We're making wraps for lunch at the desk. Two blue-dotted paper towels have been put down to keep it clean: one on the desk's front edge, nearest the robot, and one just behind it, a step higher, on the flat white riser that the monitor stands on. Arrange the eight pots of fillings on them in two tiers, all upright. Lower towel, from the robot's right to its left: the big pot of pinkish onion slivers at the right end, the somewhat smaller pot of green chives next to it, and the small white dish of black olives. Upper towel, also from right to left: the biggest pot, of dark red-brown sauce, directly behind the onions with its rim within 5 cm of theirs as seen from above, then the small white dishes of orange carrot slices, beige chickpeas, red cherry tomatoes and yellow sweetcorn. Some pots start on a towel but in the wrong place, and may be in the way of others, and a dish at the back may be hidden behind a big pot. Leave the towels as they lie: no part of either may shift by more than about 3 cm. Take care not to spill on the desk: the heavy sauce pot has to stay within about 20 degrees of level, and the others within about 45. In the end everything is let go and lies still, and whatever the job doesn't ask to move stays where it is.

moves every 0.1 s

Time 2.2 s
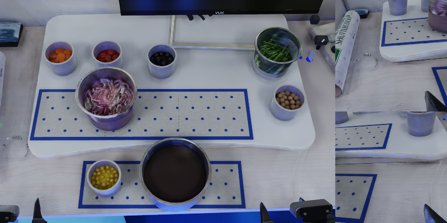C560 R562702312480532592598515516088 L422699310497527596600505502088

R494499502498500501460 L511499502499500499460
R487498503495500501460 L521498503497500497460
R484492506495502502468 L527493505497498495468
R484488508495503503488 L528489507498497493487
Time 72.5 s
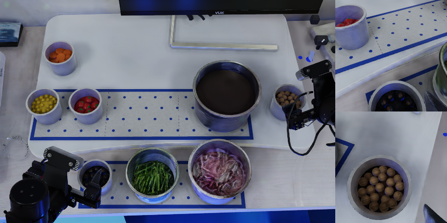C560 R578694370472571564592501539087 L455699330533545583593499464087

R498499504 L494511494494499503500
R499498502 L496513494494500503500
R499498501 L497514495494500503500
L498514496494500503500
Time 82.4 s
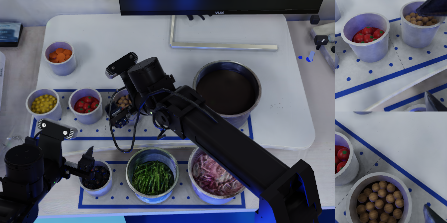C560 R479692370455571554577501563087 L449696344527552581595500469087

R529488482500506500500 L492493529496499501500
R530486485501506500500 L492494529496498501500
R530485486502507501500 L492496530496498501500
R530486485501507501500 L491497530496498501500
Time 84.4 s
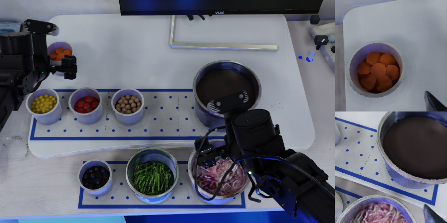C560 R529680343473568568593501536087 L431693398512564576599499485087

R507503499 L499501504498500500500
R506503498500502500500 L499501505
R507503498 L498502505
R507502499 L498502505
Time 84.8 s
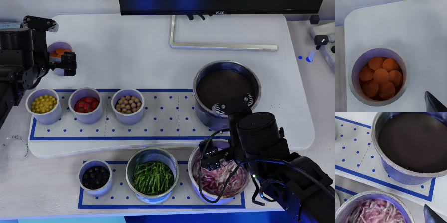C560 R531681342474568569594501535087 L430693401511565575599499486087

R506501499500502500500 L499501505498500500500
R506501499 L499501505
R505502500 L500502502
R503503500 L500502499
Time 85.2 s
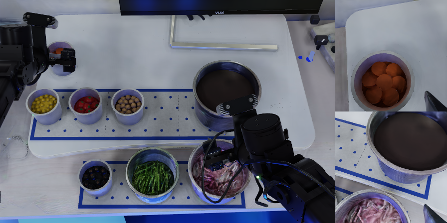C560 R533681342475567569594501534087 L429693403511565575599499486087

R502502500 L501501498
R502502500
R501502500
R501502500
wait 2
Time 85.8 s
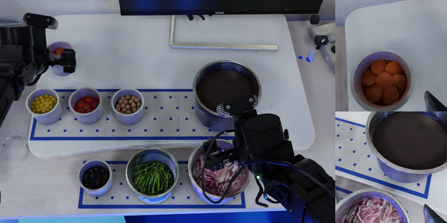C560 R533681342475568569594501533087 L429694403511566574599499486087

hold
hold
L502506505
L502514511
L503521515
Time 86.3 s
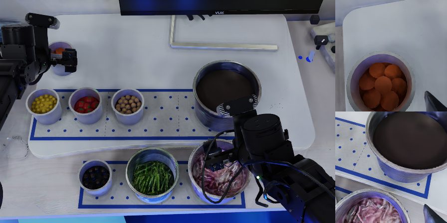C560 R533681342475568569594501533087 L430697405511566574599499486087

L503523516
L503515517
L503510517
L502506514
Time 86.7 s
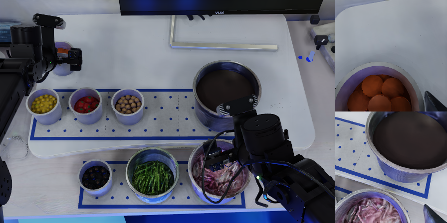C560 R533681342475568569594501533087 L431703411512566574599499485087

L502505511
L500504505499499500468
L500504501499499501468
L499503500499499500477
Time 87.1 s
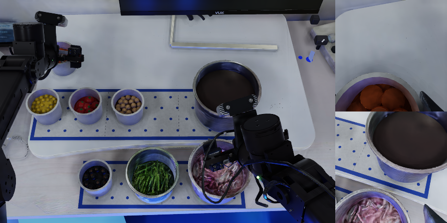C560 R533681342475568569594501533087 L431703413512566574599499485078

L499503500499499500478
L499503500500499500477
L500495500
L500486499
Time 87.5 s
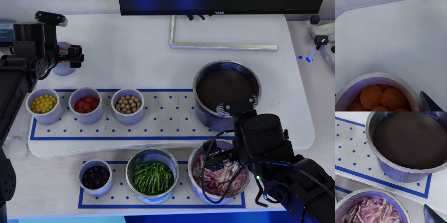C560 R533681342475568569594501533087 L431703413511566574599499486078

L505475497500501500490
L511466496501502500490
L509473497
L505482499
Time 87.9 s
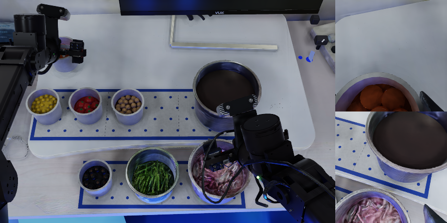C560 R533681342475568569594501533087 L434697412513568572599499484078

L499489501
L498490501
L498490502
L499490502
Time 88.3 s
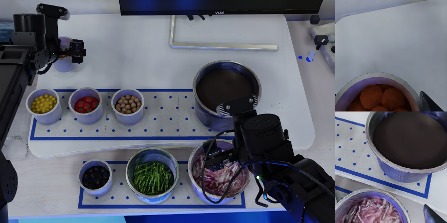C560 R533681342475568569594501533087 L434696412512568572599499484078

L499491502
L500493501
L500495501
L500497501
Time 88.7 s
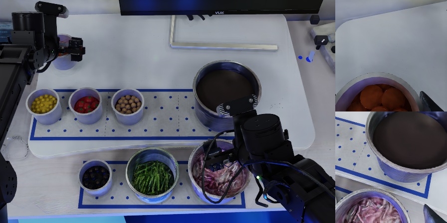C560 R533681342475568569594501533087 L434694412512567573599499484078

hold
hold
hold
R509500496500502500500 L509496496500503500490
R519501492 L519492491500506500490
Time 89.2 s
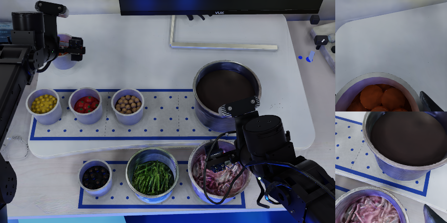C560 R535682341476568569595501532087 L435693411513566574599500483078

R527500489501504500500 L530490487500510500490
R529499488502504500500 L536490485499512500490
R530500487501504500500 L537493484499513500490
R531500487501503500500 L536494483498513500490
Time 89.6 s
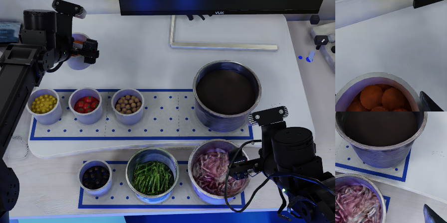C560 R547682336481567572597501524087 L447688407523565572595500470078

R531501486501504500500 L536495483498514500490
R530501486501504500500 L536496483498515500490
R529501487501504500500 L536495484499516500490
R529501487501504499500 L536495484499516500490
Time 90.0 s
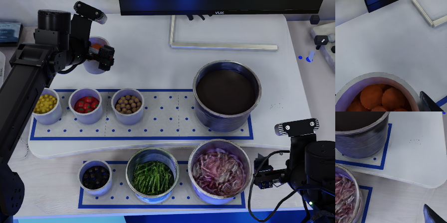C560 R560682332486566574599501517087 L460686402535566566588500453078

R529501486501503499500 L537495484499516499490
R530501486501503499500 L538495483499516499490
R529502487500503500500 L538497483499517500490
R528502487500502500500 L538500483498517500490
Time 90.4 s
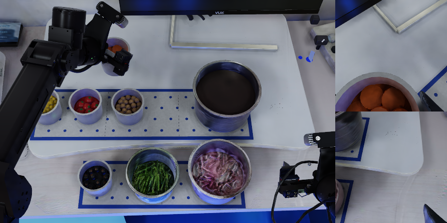C560 R573683327492565575600501509087 L473681397548565560578500437078

R524501488500501500500 L538504483498517500490
R520501489 L537507482497517500490
R510501494 L538507482497517500490
R501501498 L538507481497517500490
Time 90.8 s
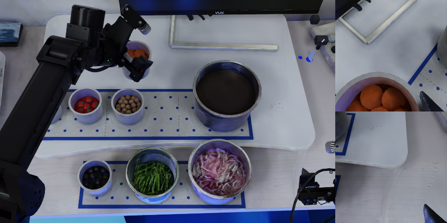C560 R580683323494565575600502507087 L487680392558565549564501423078

R497500500 L537511479497516500490
R498500500 L536513477497516500490
L533516476497515500490
L531519475497515500490
